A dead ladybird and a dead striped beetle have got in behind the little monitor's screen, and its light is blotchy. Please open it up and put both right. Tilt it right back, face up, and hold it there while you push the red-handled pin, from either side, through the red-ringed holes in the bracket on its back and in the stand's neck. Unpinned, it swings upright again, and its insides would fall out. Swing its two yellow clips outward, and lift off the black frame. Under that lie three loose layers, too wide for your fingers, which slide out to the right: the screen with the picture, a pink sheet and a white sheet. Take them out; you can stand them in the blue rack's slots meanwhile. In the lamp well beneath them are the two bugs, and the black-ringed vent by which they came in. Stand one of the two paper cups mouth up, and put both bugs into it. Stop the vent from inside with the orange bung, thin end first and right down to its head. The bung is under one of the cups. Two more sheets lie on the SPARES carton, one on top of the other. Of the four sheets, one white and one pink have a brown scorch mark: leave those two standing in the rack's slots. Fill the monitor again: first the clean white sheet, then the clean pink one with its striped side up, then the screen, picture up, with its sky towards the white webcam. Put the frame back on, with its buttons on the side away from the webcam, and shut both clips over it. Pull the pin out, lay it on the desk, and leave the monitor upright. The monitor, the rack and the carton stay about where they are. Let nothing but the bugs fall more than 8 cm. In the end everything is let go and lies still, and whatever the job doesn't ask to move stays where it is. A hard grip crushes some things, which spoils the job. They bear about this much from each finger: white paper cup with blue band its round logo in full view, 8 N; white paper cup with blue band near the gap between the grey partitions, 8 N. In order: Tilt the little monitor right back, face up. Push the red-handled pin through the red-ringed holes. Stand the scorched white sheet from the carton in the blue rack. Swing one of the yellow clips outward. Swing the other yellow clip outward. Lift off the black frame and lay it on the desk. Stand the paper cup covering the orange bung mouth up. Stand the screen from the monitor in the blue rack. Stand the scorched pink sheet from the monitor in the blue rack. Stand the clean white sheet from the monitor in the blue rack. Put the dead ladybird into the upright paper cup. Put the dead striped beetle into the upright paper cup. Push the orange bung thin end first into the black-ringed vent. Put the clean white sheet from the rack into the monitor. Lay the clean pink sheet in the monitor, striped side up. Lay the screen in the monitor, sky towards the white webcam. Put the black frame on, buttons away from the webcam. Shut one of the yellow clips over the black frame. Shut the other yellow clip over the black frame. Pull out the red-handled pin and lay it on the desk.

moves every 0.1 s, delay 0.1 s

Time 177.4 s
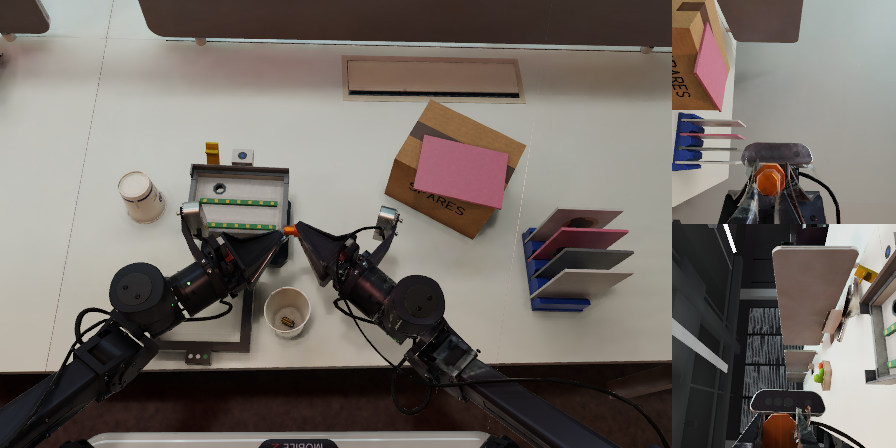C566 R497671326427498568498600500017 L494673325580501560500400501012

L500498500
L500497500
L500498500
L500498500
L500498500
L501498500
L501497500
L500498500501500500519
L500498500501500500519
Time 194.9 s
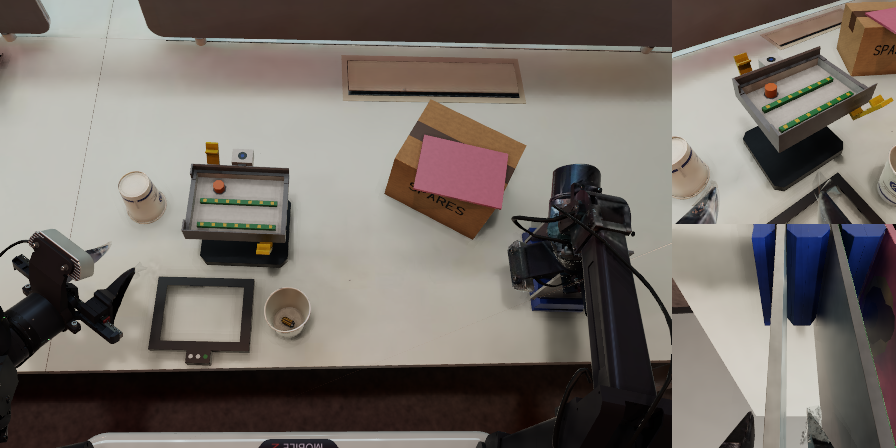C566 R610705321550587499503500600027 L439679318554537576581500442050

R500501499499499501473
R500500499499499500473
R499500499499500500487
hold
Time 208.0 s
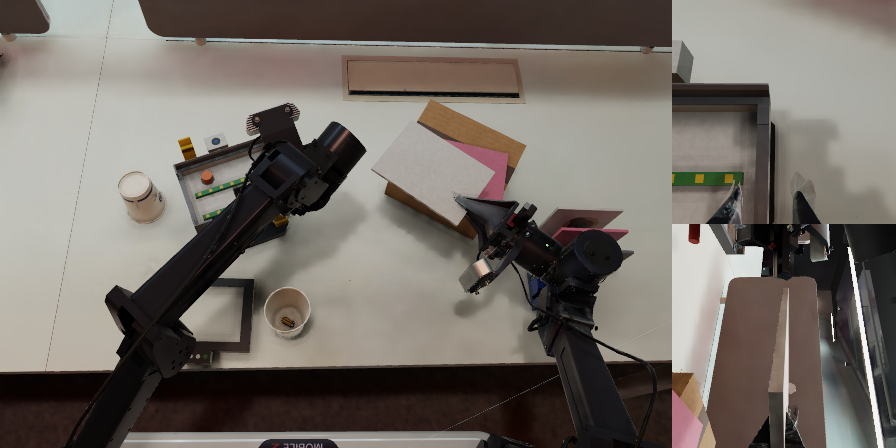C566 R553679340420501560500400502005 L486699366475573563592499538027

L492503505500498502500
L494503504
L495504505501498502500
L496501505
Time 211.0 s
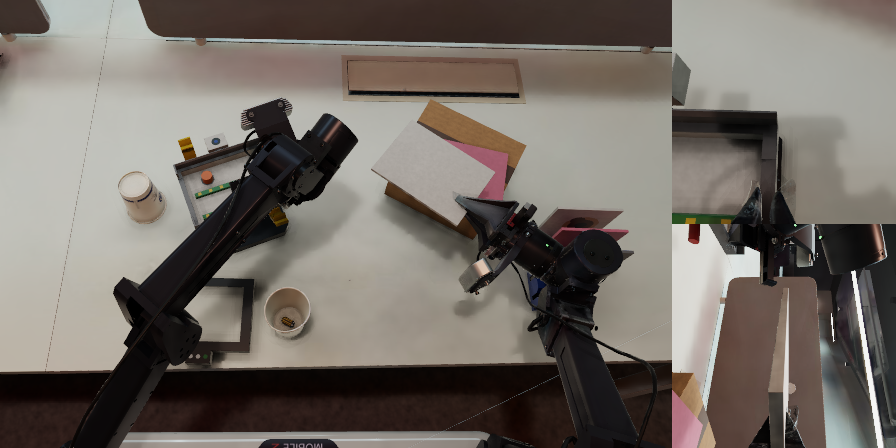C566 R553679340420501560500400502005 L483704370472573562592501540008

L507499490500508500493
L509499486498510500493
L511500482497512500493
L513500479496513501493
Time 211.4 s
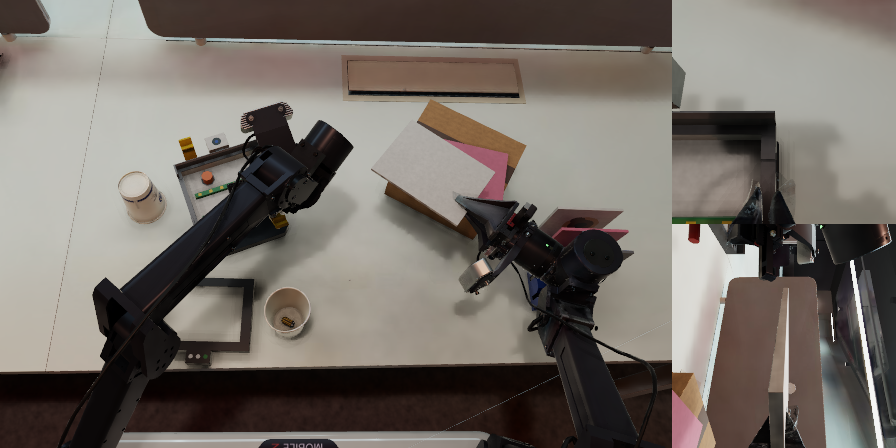C566 R553679340420501560500400502005 L484703370476572565594499535008

L513500478496514501493
L513500477497514501493
L512500477497514501493
L511500478497513501493
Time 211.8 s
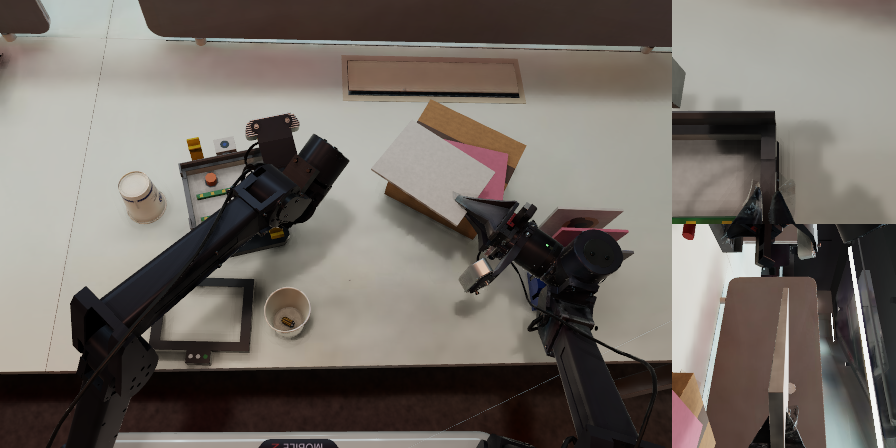C566 R553679340420501560500400502005 L486703365484572568597499523008

L509500479496512501493
L507500480497511501493
L506500481497510501493
L505500482497509501493
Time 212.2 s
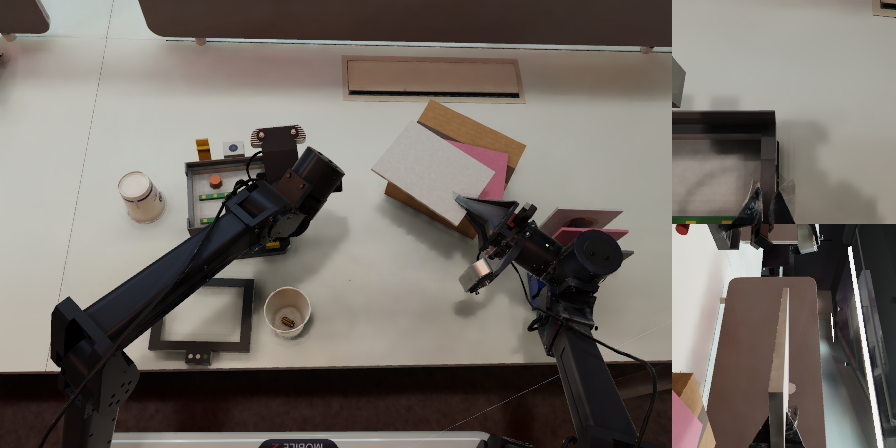C566 R553679340420501560500400502005 L489704361493572569599500510008

L504500483497508501493
L504500482497508501493
L503500484497507502493
L501500487497504502493
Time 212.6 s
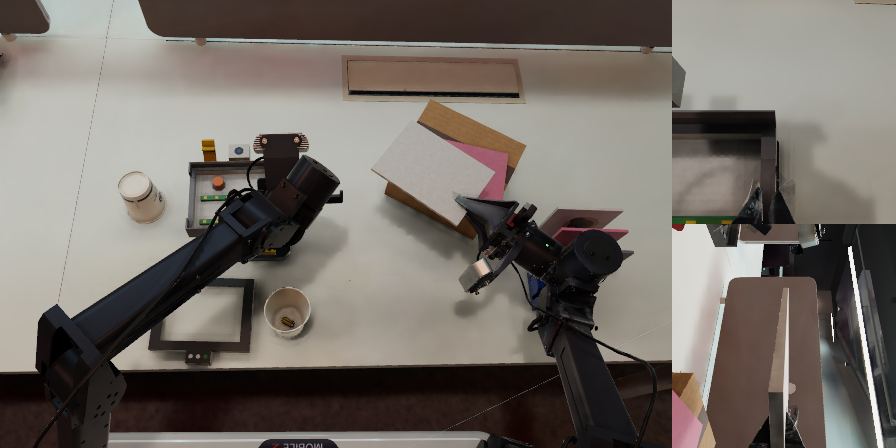C566 R553679340420501560500400502005 L490704358498572569600500503008

L500500490497503501493
L500500490497502501493
L500500490497502501493
L500500490497502501493
L500500490497502501493
L500500490497502501493
L500500490497502501493
L500500491498502501493
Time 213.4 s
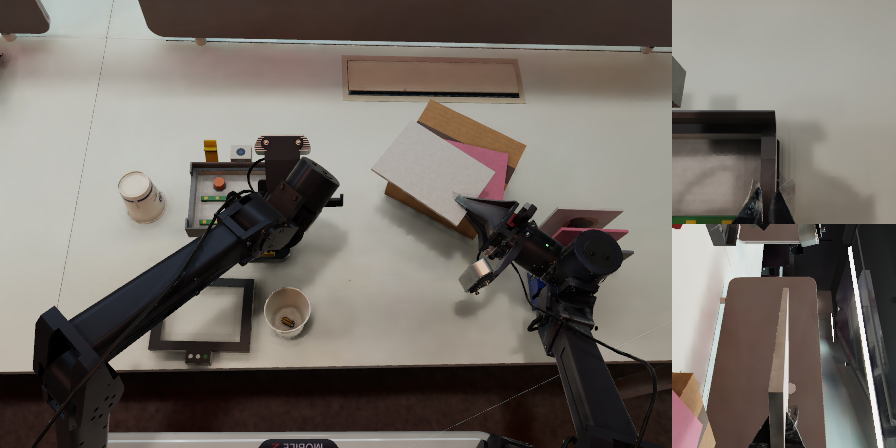C566 R553679340420501560500400502005 L490704358499572569600500502008

L500500492498502501493
L499500493
L499500494
L499500495
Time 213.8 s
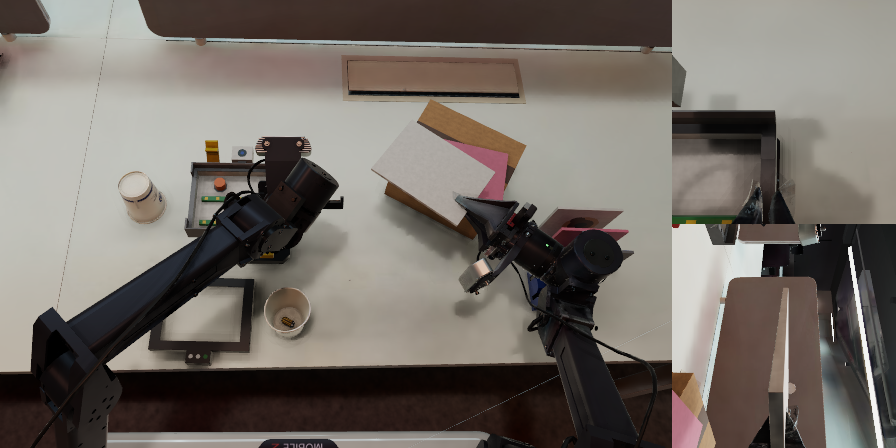C566 R553679340420501560500400502005 L491704357500573568600500500008

L499500495
L499500495
L498500495
L499500495
L499500495
L499500495
L498500495
L499500495
L499500495499500501519
L498500495499500501519
L499498498500499501514
L498498504
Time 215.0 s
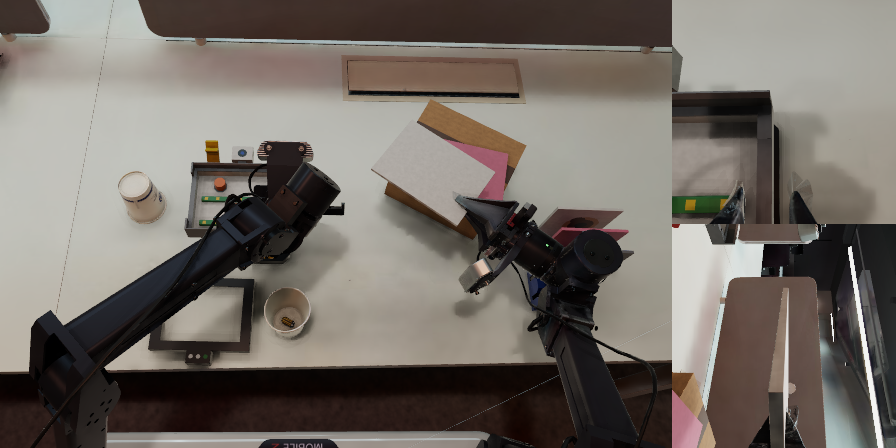C566 R553679340420501560500400502005 L491704354500575566600501499026

L497499505
L498499506
L498499506
L498499506
L498499506
L499487498503498499500
L500475490503499499500
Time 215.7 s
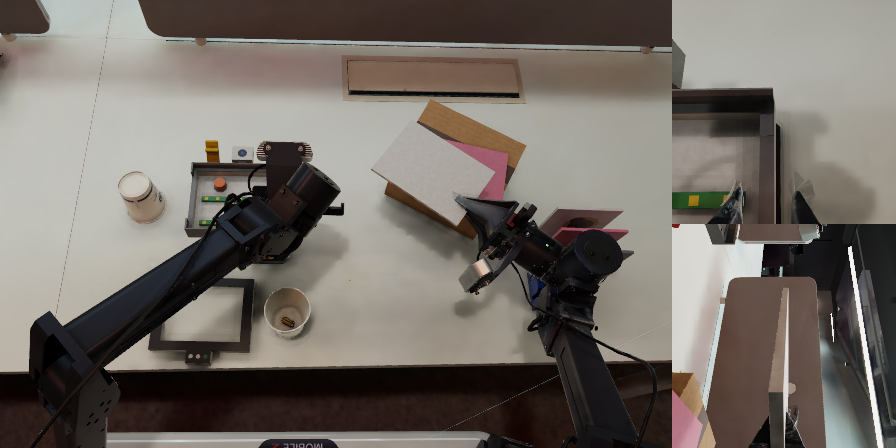C566 R553679340420501560500400502005 L491703354499575566600501499026

L494467483
L487463481
L484471484
L480476484503501500500
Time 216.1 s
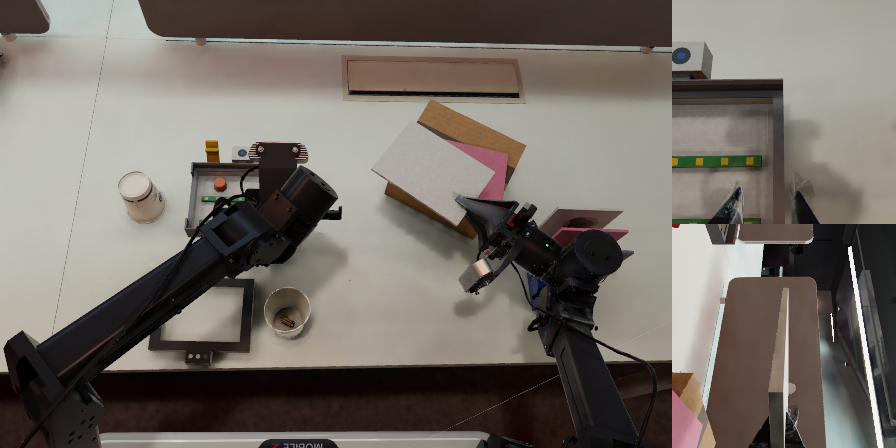C566 R553679340420501560500400502005 L488692347500574567600500499026

L476478482504503499500
L478479484504504499500
L477485487507507498506
L473492486508511497506
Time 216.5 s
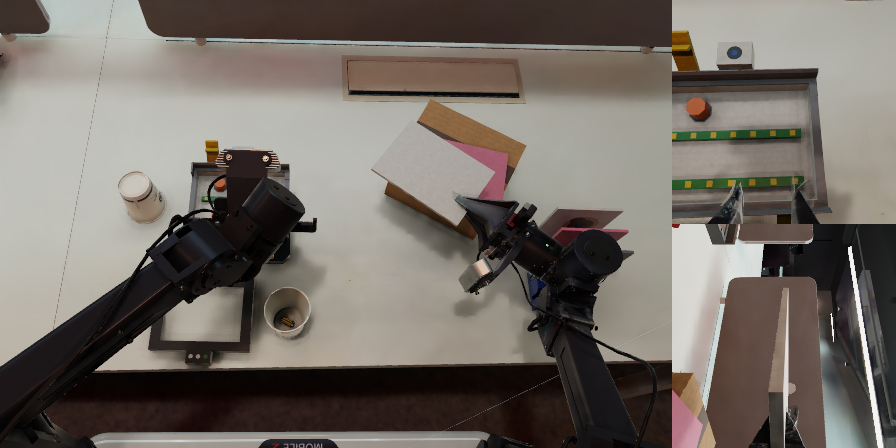C566 R553679340420501560500400502005 L478686339504571571600499495029

L475491489509512497500
R486502502500494500495 L478488490510513496505
R472504504499488501495 L476492488510514497505
R470505504499487500495 L478492489509513497500
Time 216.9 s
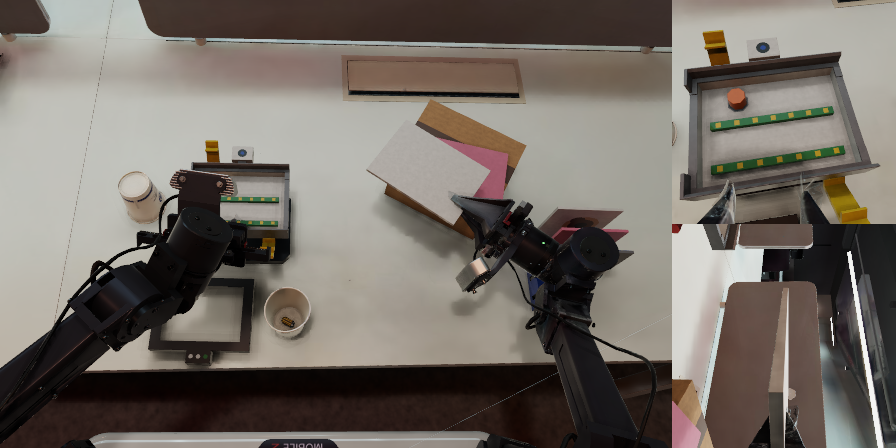C566 R550680341417501556500400502005 L468684334515564575598497482035

R470504504500487500495 L479491489510513497505
R467504505500485500495 L477492487511515497505
R470505504500487500495 L479492488510513497500
R470504503500487500495 L480490488510514497505
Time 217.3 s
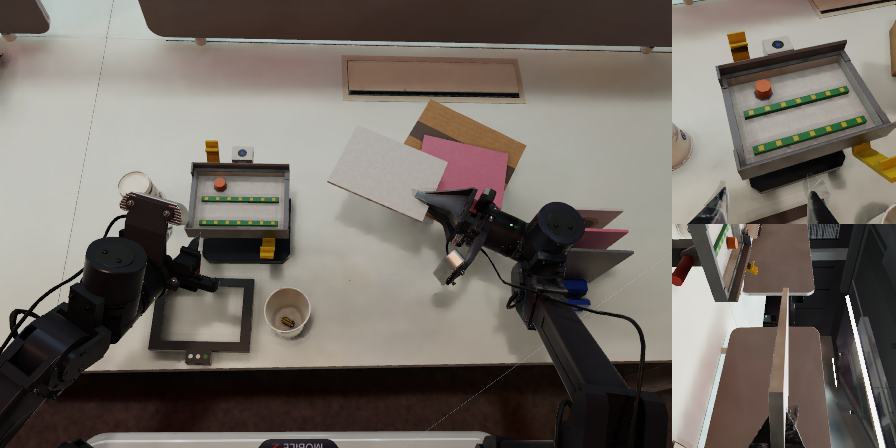C566 R538681342408501540500400503005 L456683328529555578595496468040

R467505504500486500495 L477492486510515497505
R470505504500487500495 L480492487510514498500
R471505504500487500495 L481491486510516498505
R468504504500485500495 L478492485511517497505
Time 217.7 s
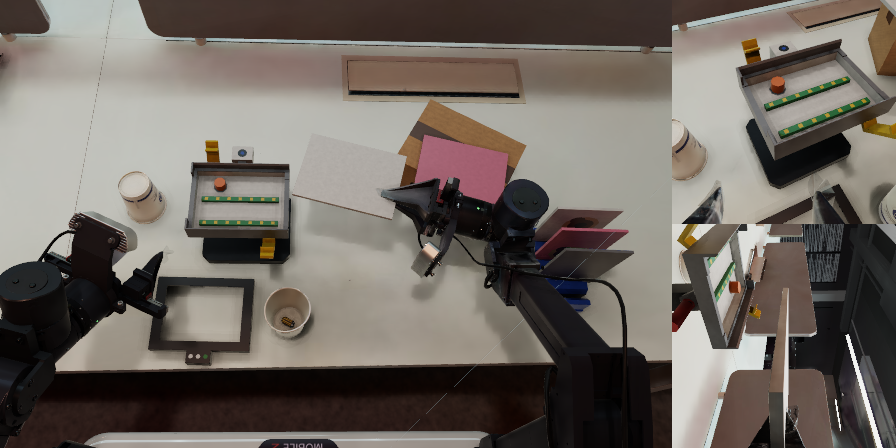C566 R525683344402501521499400502005 L444680323542545579589497454047

R471505503500487500495 L482493484510516498500
R469506502499488500496 L496496489506512499500
R466507502499488500495 L504497495503508500500
R474506502498492500495 L505497498502504500500
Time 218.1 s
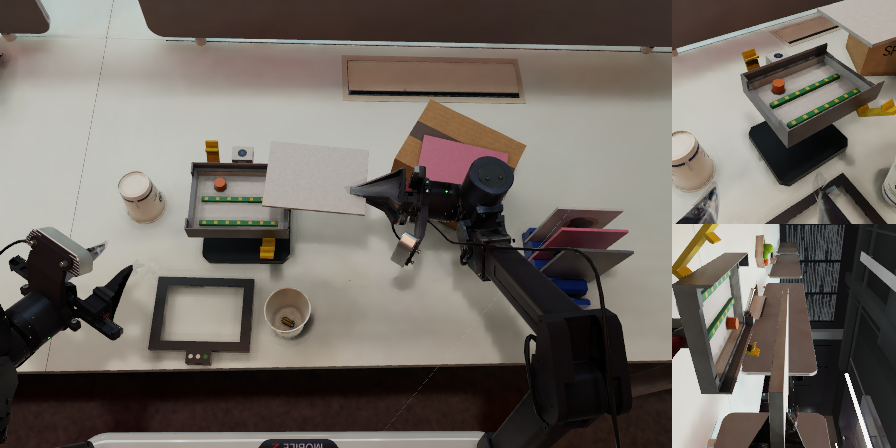C566 R512685345400501505499400501005 L439679319552538577583499444050

R475507501498495500495 L503498500
R474507502 L503497500
R475506502 L502498500
R480506501 L502498501
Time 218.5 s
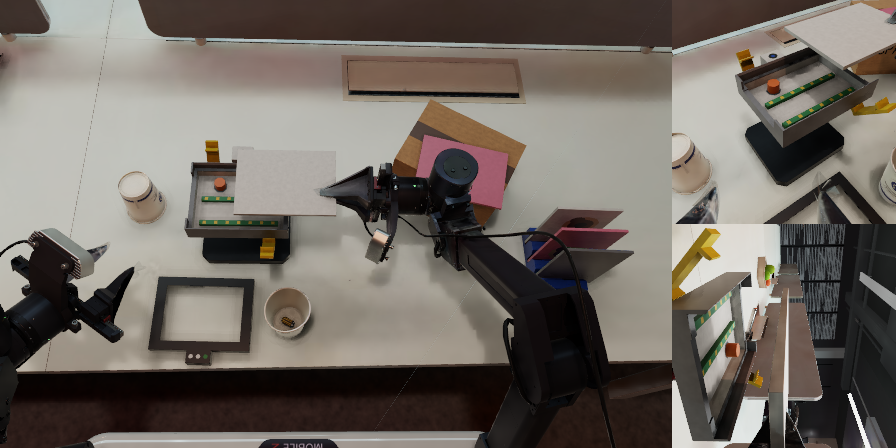C566 R502687344400501498499400503005 L439679318552538576582500443050

R484506502 L502498501
R486507503 L502498501
R489505502 L502498501
R493506502 L502498501
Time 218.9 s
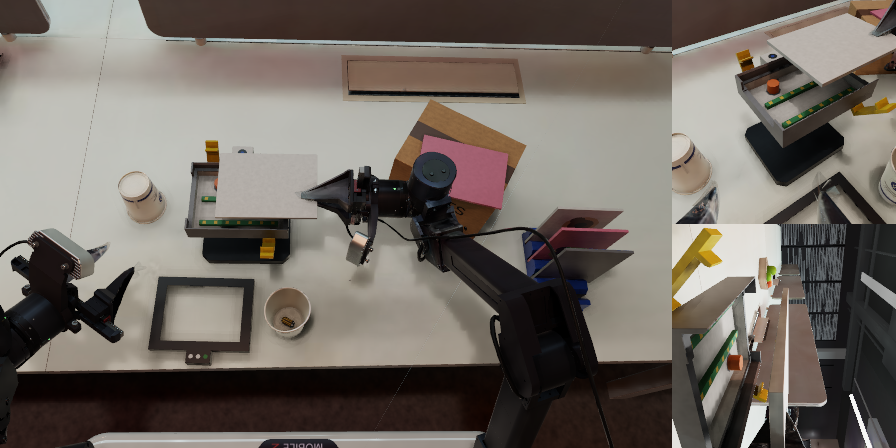C566 R497689345400501499499400503005 L439679318552538576582500443050

R496507502 L501498501
R497508502 L501498501
R497509501 L501498500
R497510501 L502498500
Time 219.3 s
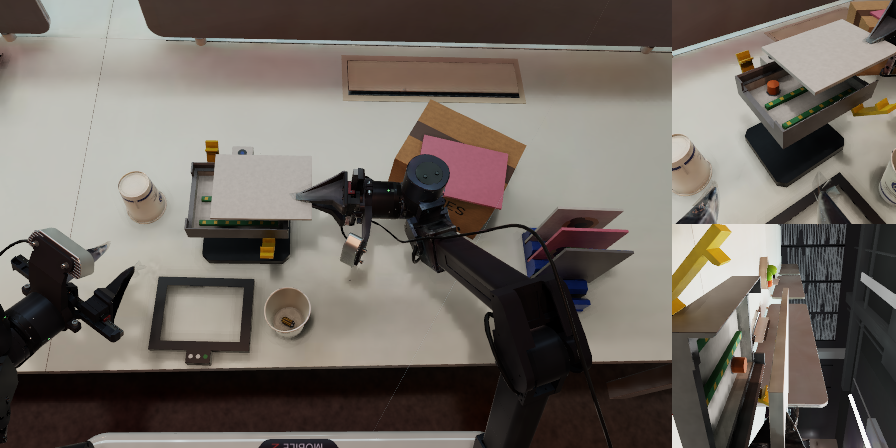C566 R495691345400501499499400502005 L439679319553538576582500443050

R497509500 L502498500
R499505500 L501498500
R499503500
R500502501 L501498500
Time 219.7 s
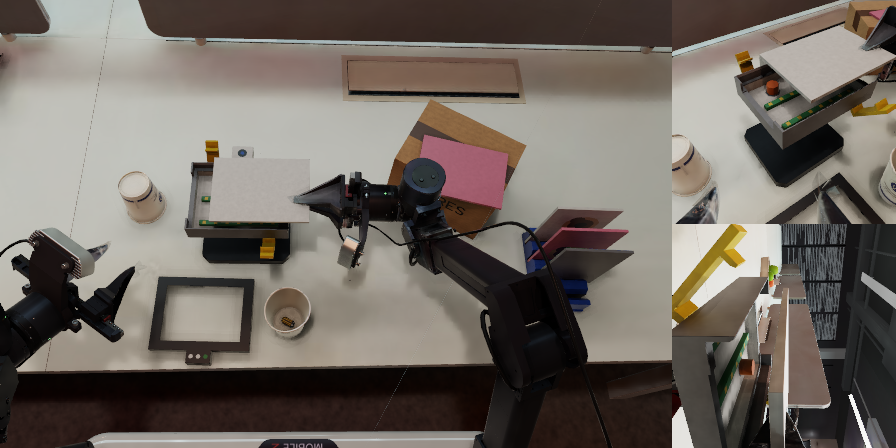C566 R495693345400501499499400502005 L439679319553537576582500443050

R500503501 L501498500
R500503501 L501498500
R500502501 L502498500
R500502501 L502498500
R500502501 L501498500
R500502501
R500502501
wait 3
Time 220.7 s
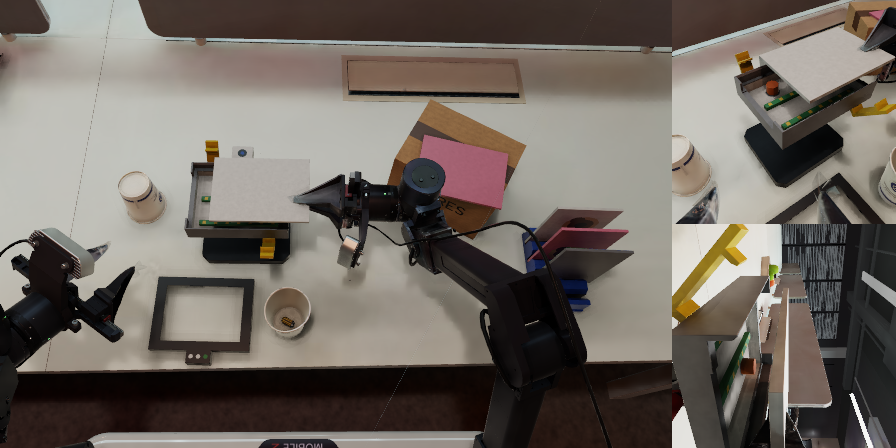C566 R495693345400501500499400503005 L439679319553537576582500443050

hold
hold
hold
R500505499
R500510499500499501495
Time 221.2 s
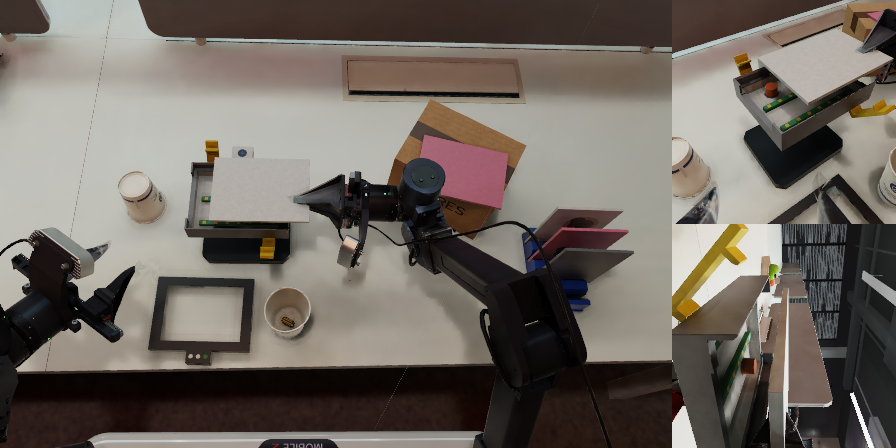C566 R495694345400501500499400503005 L439679319553537576582500442050

R500508499
R500506499
R500505499
R500507498
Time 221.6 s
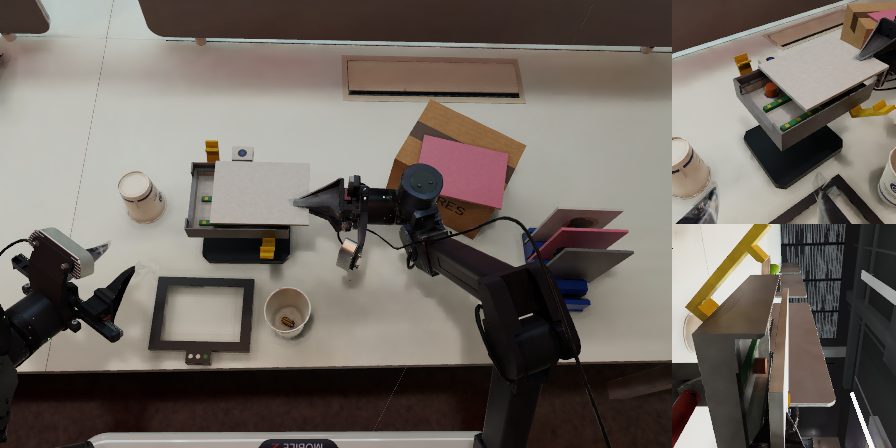C566 R495697345400500500500400503005 L439679319554537576582500442050

R500508498
R500507499
R500507499
R500505499
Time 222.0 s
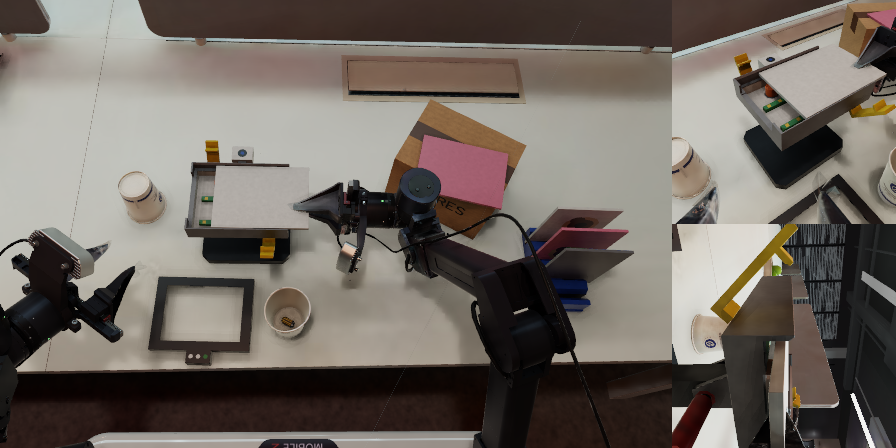C566 R495700345400500499500400503005 L439679319553537576582500442050

R500502498
hold
hold
hold
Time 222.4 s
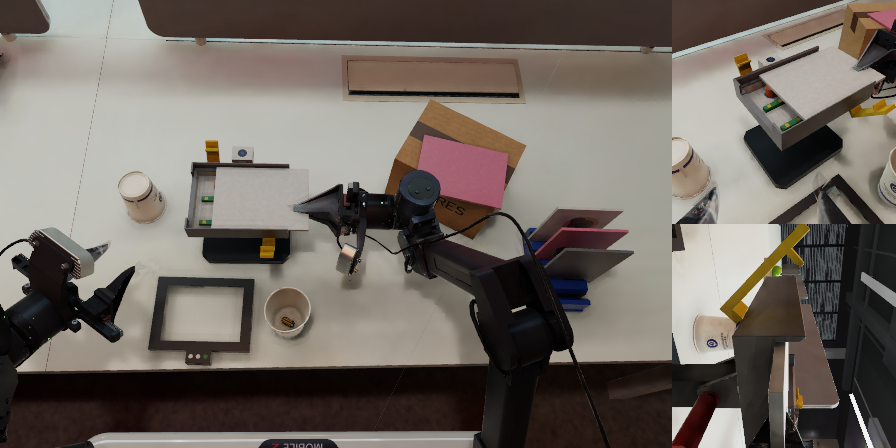C566 R495701345400500499500400503005 L439679319554537576582500442050

R500500499500500500514
R500500499500500500513
R500500500500500500510
hold
hold
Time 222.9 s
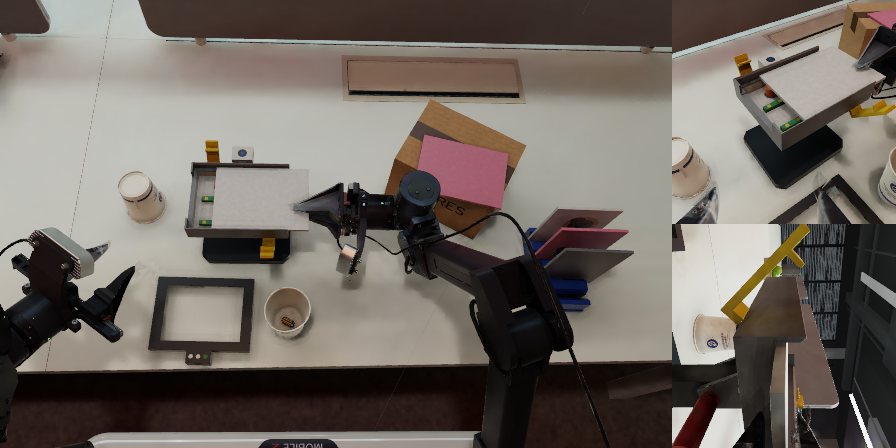C566 R495701345400500499500400503017 L439679319554537576582500442050

hold
R509500500
R517499500
R522499499
R522497499
R512498498
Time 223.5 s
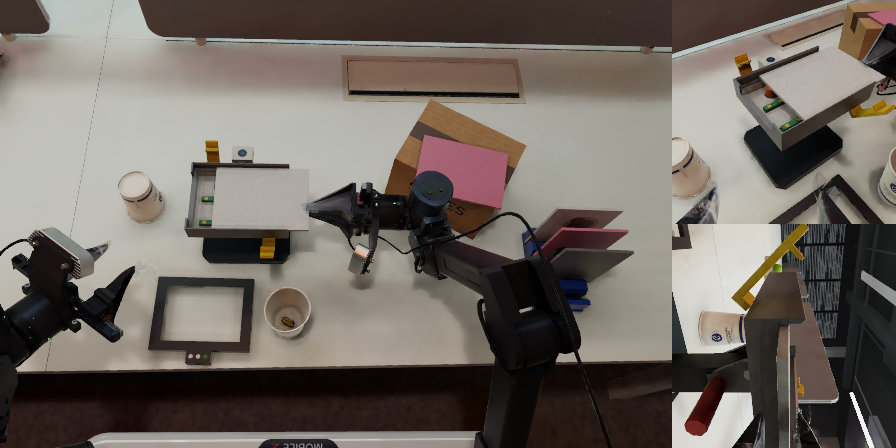C566 R501701345400500500500400503017 L439679319554537576582500442050

R504498498
R500498498500499500489
R500498498500499500489
R500499498500499500495
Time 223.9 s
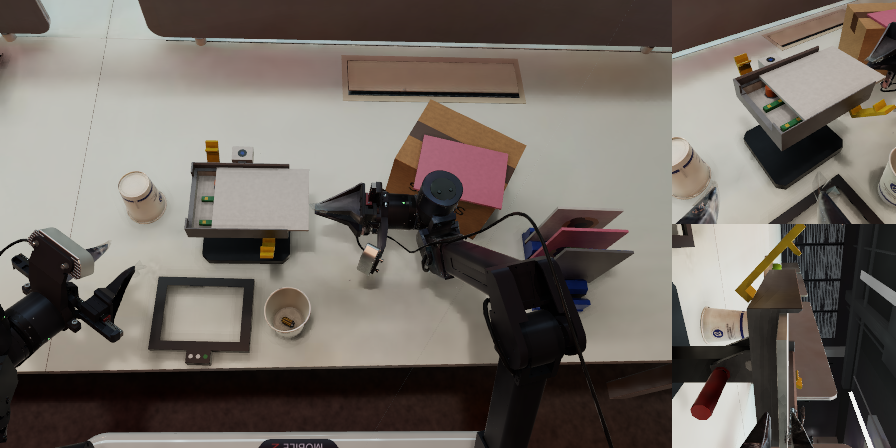C566 R503701345400500500500400503004 L439679319554537576582500442050

R500499498
R500499499
R500499499
R494499499
R488499499
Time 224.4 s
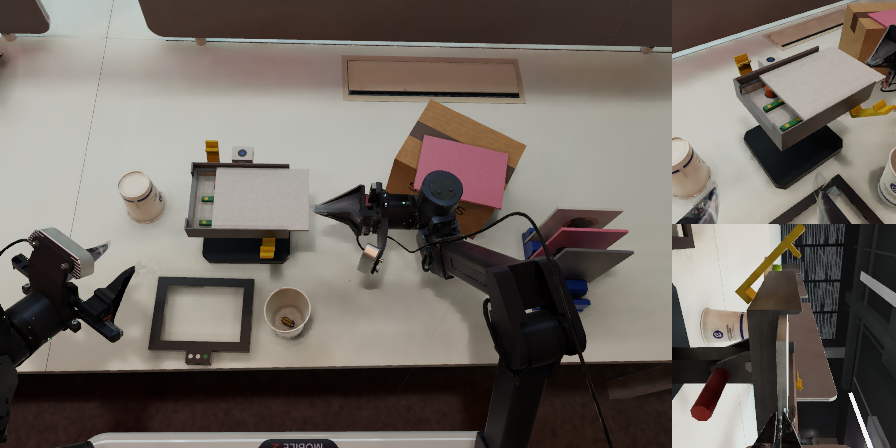C566 R503701345400500499500400503003 L439679319554537576582500442050

R484499500
R484501501
R486502501
R488502501
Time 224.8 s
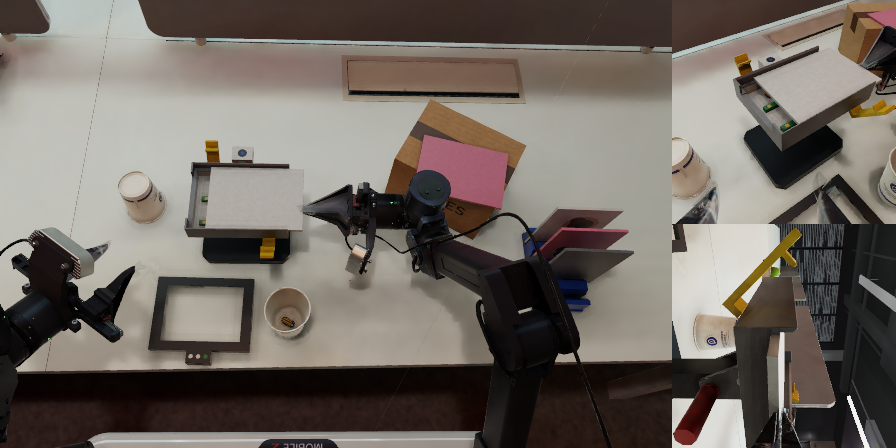C566 R497700344400500498500400502003 L439679319554537576582500442050

R490502502
R494502502
R494502501
R493502501
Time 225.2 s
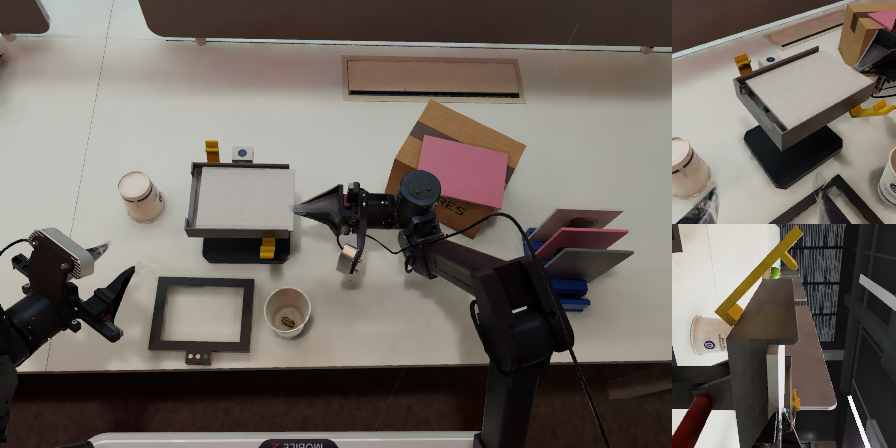C566 R494700345400500499500400502003 L439679319554537576582500442050

R491502501
R491502501
R495502501
R498503501
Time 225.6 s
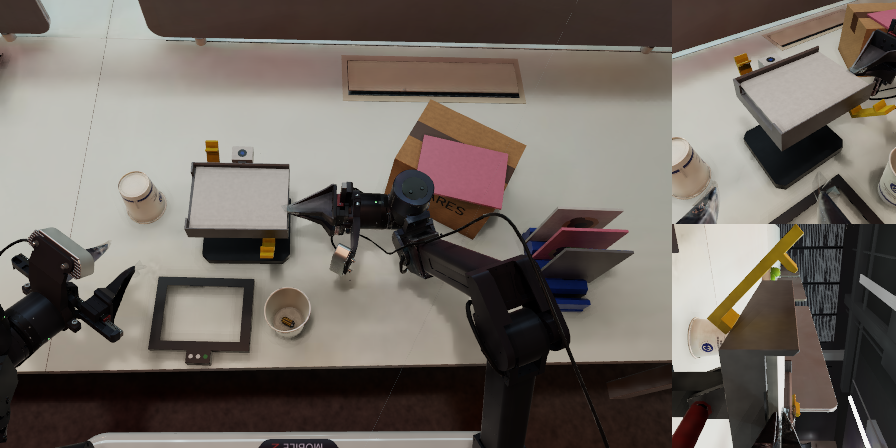C566 R492700344400500499500400502003 L439679319554537576582500442050

R499503501
R499502501
R499502501
R499502501
R499502501
R499502501
R499502501
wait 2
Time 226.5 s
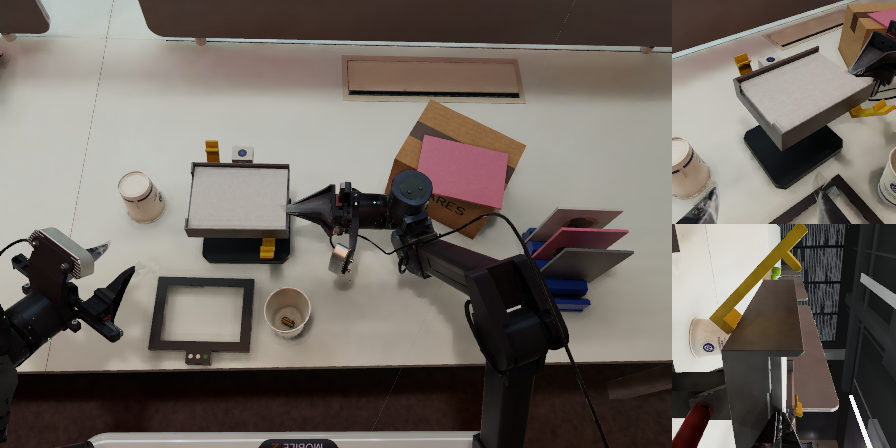C566 R492701345400500499500400503003 L439679319554537576582500442050

hold
R511498500493505500500
R522495499486509501500
R527493499482512502500
R525492502483513503500
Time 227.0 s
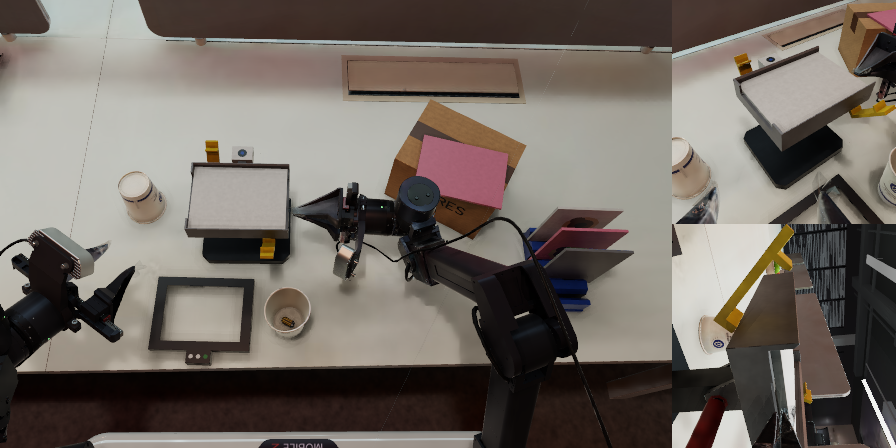C566 R496701344400501506500401514002 L439679319554537576582500442050

R521493502483513504500
R519495501483513504500
R517494501483513505500
R516494502483513506500
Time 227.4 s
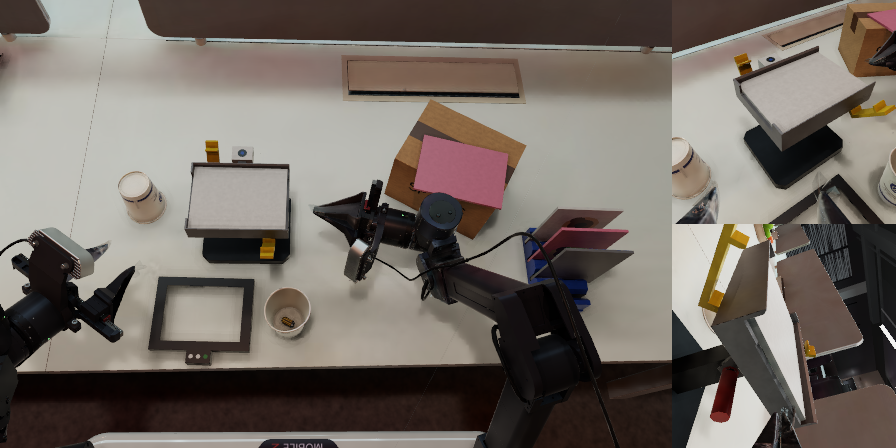C566 R503699344403501522507407535002 L439679319554537576582500442050

R515495502484513507500
R515496501484514508500
R515495501484514509500
R514494502485513509500
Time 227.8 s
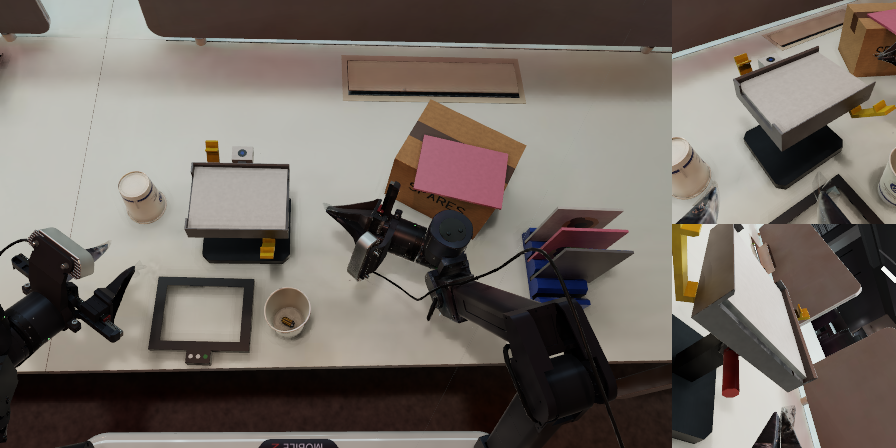C566 R509699345409501541523419554002 L439679319554537576582500442050

R513494502485513510500
R513496501485513511500
R512496500486513511500
R512495501486513512500
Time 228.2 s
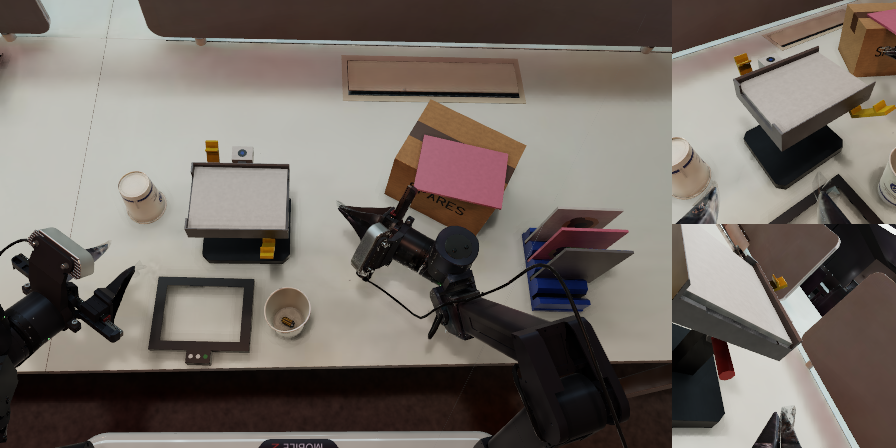C566 R513698345416501554539432562002 L439679319554537576582500442050

R512494501487513513500
R512495501487514513500
R512495501488514514510
R512496501488513514510
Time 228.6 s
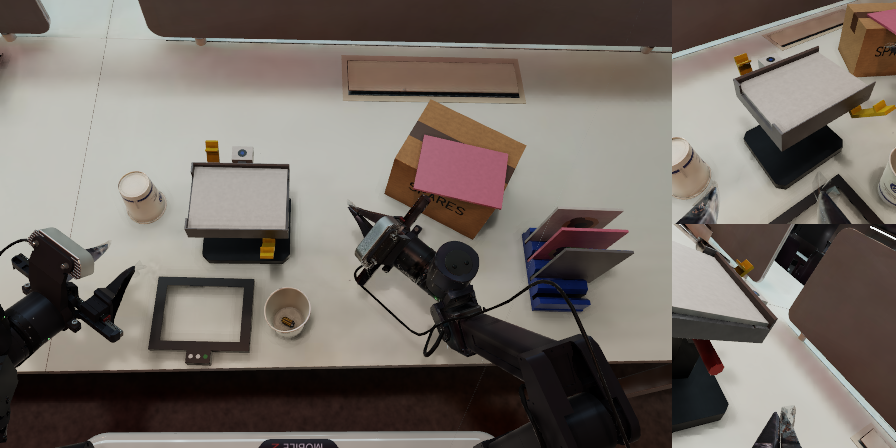C566 R516697346426501568558451564004 L439679319554537576582500442050

R513497501489513515524
R513496500490513516519
R513496500490514516510
R512494501491514517500
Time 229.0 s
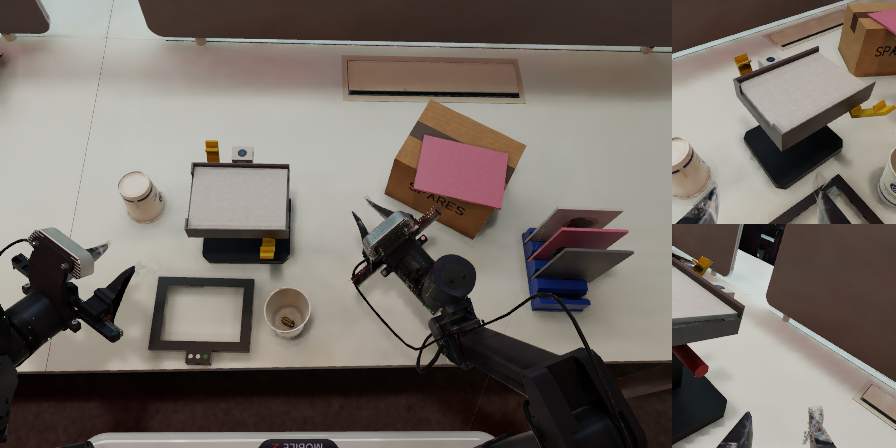C566 R521697346440501580577474558029 L439679319554537576582500442050

R513495501492513517500
R514498500492513517500
R514496500493513518500
R513495500494514518500
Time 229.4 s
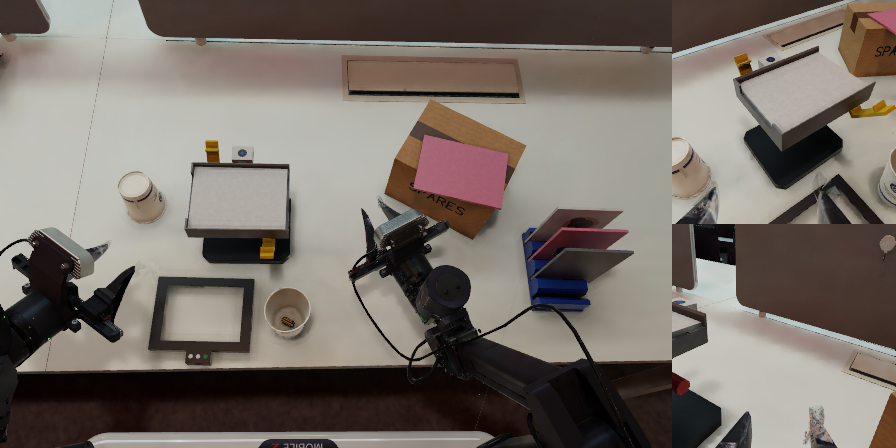C566 R524697347453501588588494547029 L439679319554537576582500442050

R514496501495514518500
R514497501495514519500
R514498500496513519500
R514498500497513519500
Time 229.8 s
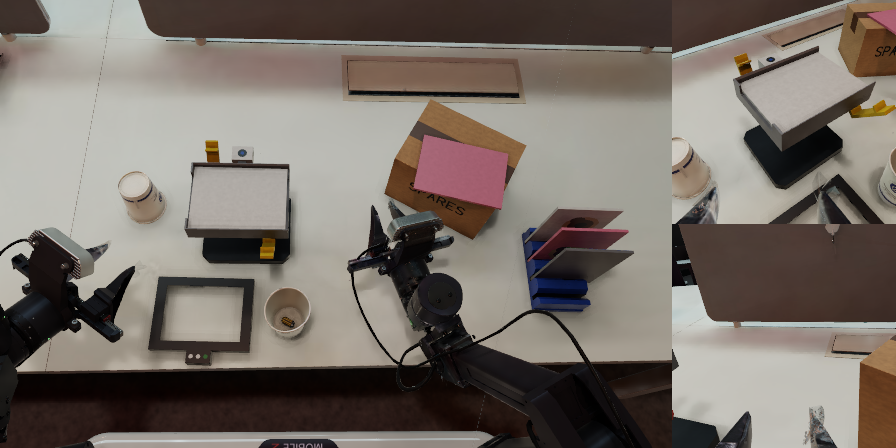C566 R529697347469502595594517530029 L439679319554537576582500442050

R514498500498514520500
R514499500499514520500
R514500500500514520500
R514499500500513520500
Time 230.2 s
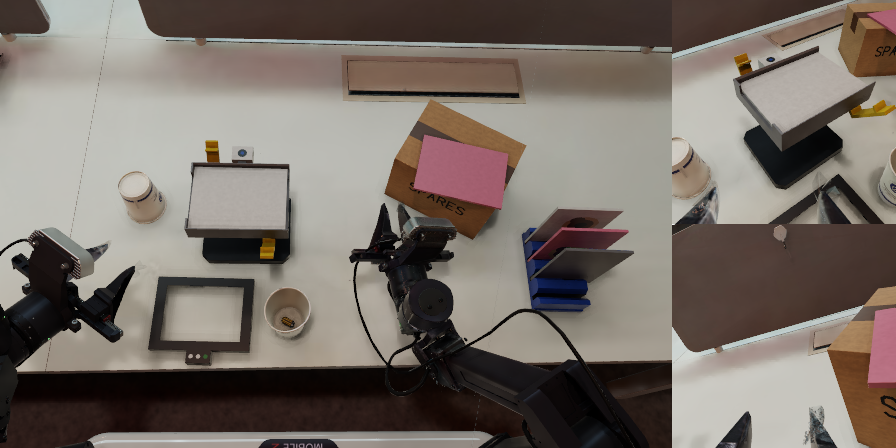C566 R533698348486501599591539513029 L439679319554537576582500442050

R514499500501513520500
R513499501502513520500
R513500501503514520500
R513499500503514520500
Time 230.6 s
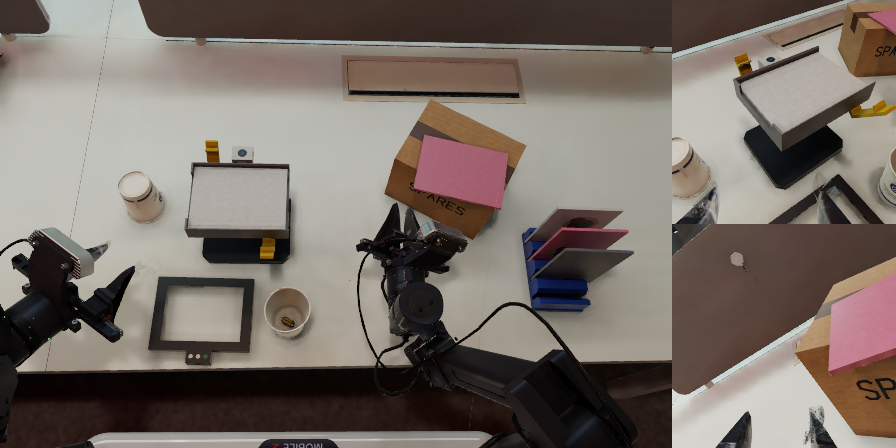C566 R538699348503501600581559497029 L439679319554537576582500442050

R513500500504514519500
R513500500505513519500
R512501500506513519500
R512500500507513519500
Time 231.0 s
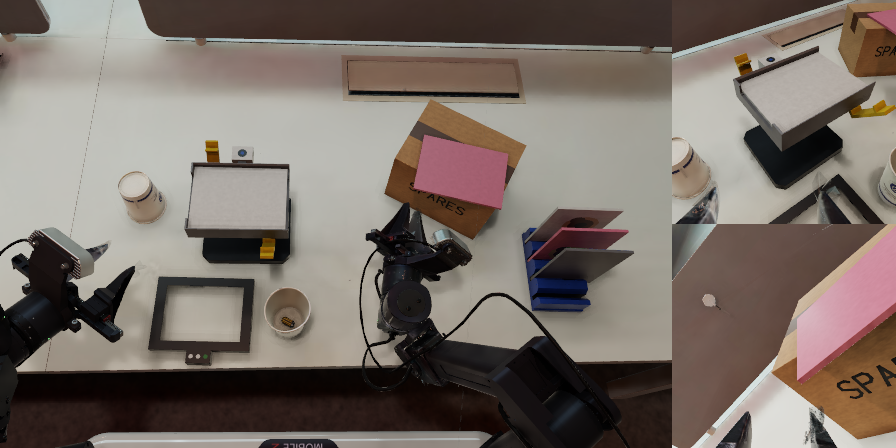C566 R543700348522500597562577486029 L439679319554537576582500442050

R511501500507513519500
R511501500508514519500
R511501501508513518500
R511501501509513518500
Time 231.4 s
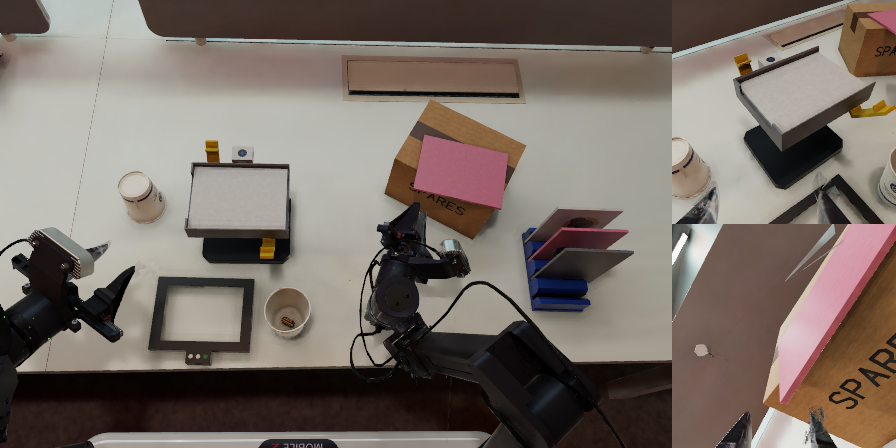C566 R547702349539500592541590483029 L439679319554537576582500442050

R510502502510513518500
R510503503510513517500
R509502504510513515500
R508501505510511513500
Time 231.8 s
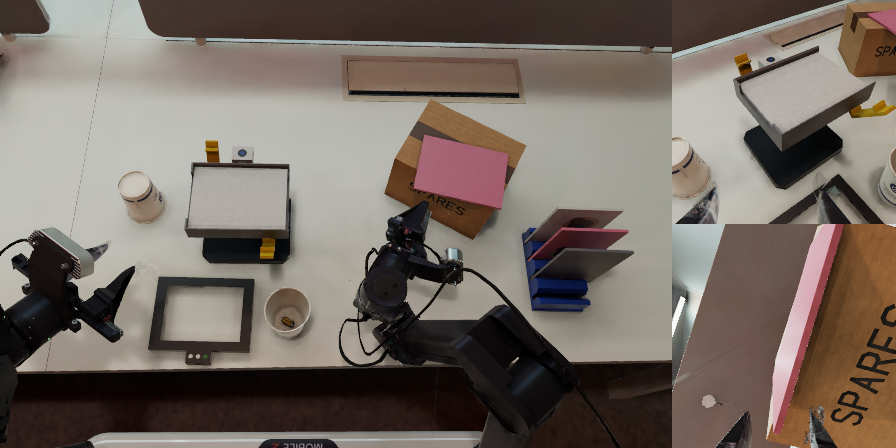C566 R550703350552499585522597487029 L439679319554537576582500442050

R507501504508509511500
R507501504508508510500
R506503505507508509500
R506503505507508509500
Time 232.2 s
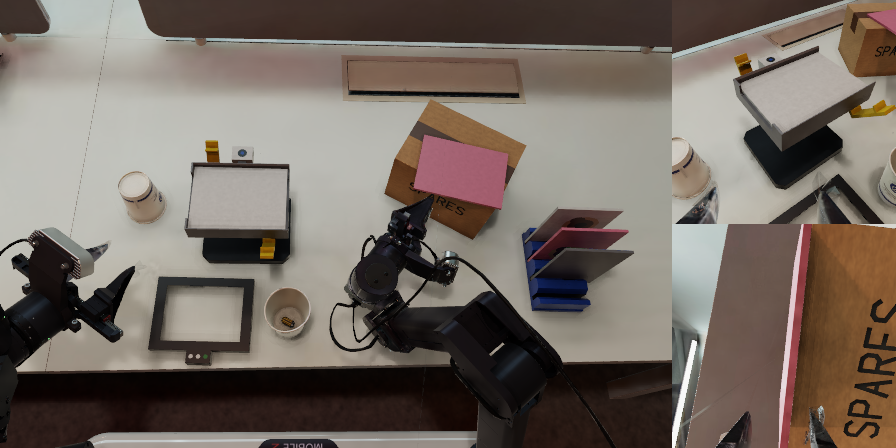C566 R551704352562499579507600495029 L439679319554537576582500442050

R505501504506506506500
R504501502503503503500
R503500500
R502499500
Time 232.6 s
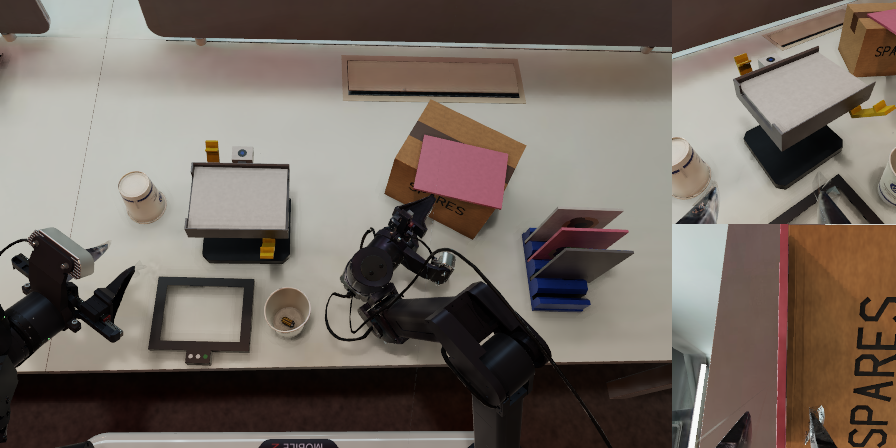C566 R552705353566499575500600501029 L439679319554537576582500442050

R502499500
R502499500
R502499500
hold
hold
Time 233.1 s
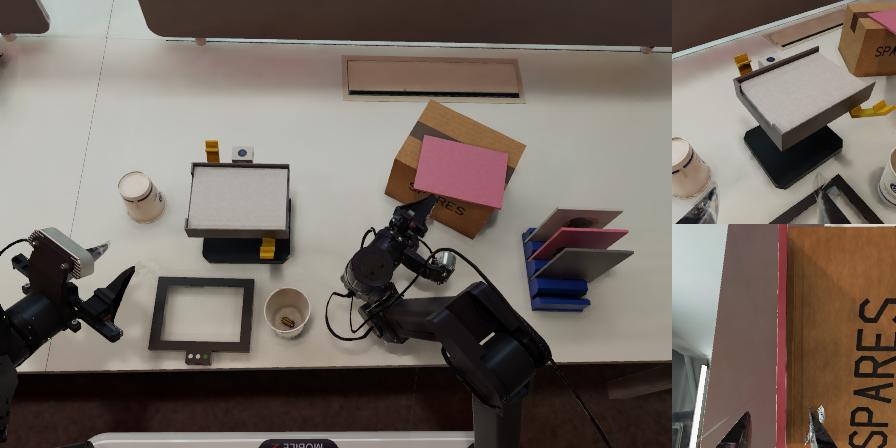C566 R553705353567499574500600501029 L439679319554537576582500442050

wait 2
R499499508
R497499516
R496501520
R495504519
